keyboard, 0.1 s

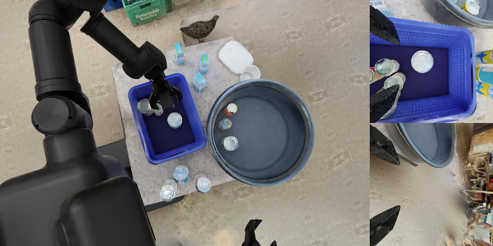R 363 908 -334, 68 59 42, 53 -1 -85, 95. L -74 989 200, 11 94 -32, -95 0 -31, 93. Camera 1113, 1 99 12, 100 -1 0

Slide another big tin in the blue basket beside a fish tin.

L> s5
